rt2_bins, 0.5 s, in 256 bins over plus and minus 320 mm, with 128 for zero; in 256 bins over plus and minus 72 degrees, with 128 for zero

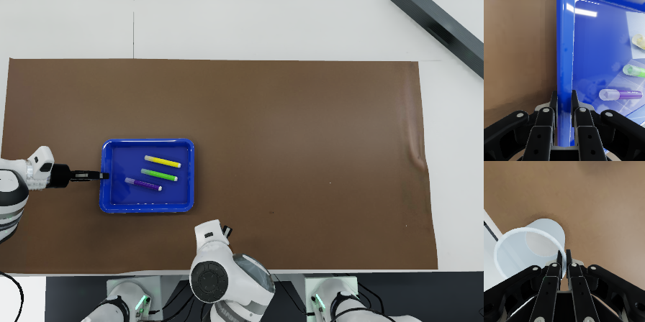R 257 31 90, -3 2 -100, 88 -47 -4, 8. L 476 446 39, 1 -56 -83, 1 -83 56, 16. Camera 442 -23 870, 10 -3 -99, -1 -100 3

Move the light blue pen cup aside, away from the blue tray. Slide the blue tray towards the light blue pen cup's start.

0 128 128 128 127 128 128 255 128 128 128 128 128 128 255
